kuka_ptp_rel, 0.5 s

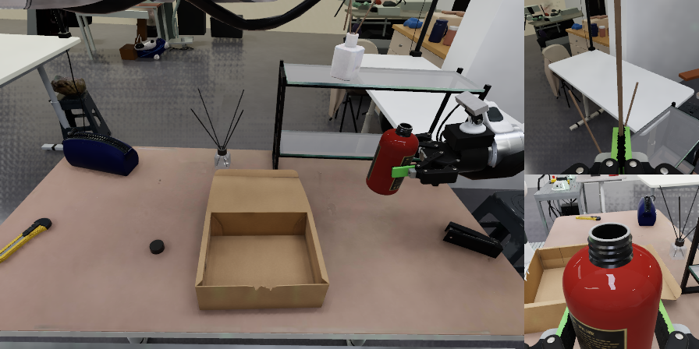R joints 44 -27 -54 -147 60 111 -123, 421 -262 221, 9 97 -24, 100 -9 0, 70. L joints -54 15 11 -79 -9 171 10, 602 -162 563, 70 -67 -23, -69 -72 1, 3. Camera -54 20 554, 78 -3 -62, 0 -100 4

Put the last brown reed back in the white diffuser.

R: GRIP(29.5)
L: PTP_REL {A1 4.28, A2 16.25, A3 -1.40, A4 22.71, A5 -1.68, A6 -4.08, A7 -0.50}
L: GRIP(0.5)
